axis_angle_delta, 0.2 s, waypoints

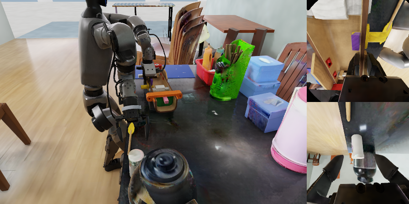R -2 -447 91, -15 -69 -71, 97 -23 2, 74. L 190 -73 87, 0 2 -100, -98 22 0, 14. Camera -124 -886 519, 33 78 -54, 92 -39 0

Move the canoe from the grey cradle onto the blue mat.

right position: 0.0 0.0 0.0; rotation: 0.75 -0.25 -0.62 0.1; gripper: 7.4
left position: -0.1 0.0 0.4; rotation: 0.52 0.85 0.00 0.2; gripper: 0.0
